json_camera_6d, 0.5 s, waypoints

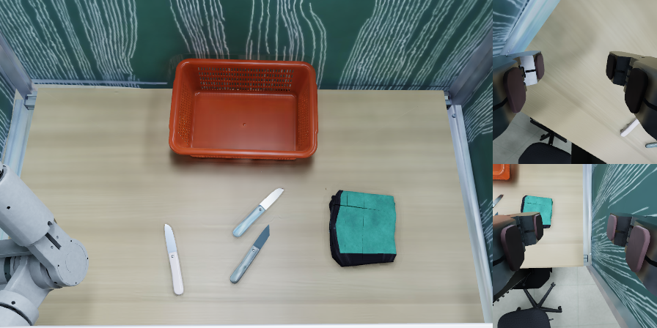R 467 101 808, 5 6 100, 100 4 -5, 101. L -476 163 1131, -1 40 92, 76 -59 27, 102. Camera 1216, 0 -40 -92
{"right": {"position": [0.467, 0.101, 0.808], "rotation": [0.040, -0.997, 0.059, 0.998, 0.036, -0.054], "gripper": 0.101}, "left": {"position": [-0.476, 0.163, 1.131], "rotation": [-0.650, -0.698, 0.302, 0.760, -0.593, 0.266], "gripper": 0.102}}

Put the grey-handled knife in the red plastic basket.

{"right": {"position": [0.350, -0.015, 0.858], "rotation": [0.062, -0.992, -0.111, 0.972, 0.085, -0.220], "gripper": 0.101}, "left": {"position": [-0.476, 0.163, 1.131], "rotation": [-0.650, -0.698, 0.302, 0.760, -0.593, 0.266], "gripper": 0.102}}
